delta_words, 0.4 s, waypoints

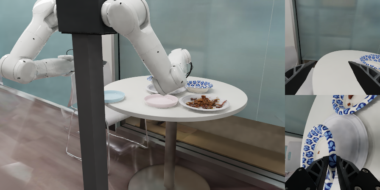R 164 361 1446, -9 63 77, 44 72 -54, 7. L -247 251 1484, 55 7 83, 84 -4 -55, 72. Camera 444, 0 30 96, 100 0 0

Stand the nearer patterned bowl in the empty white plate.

R right 16 down 9 away 24 cw 2 close 1
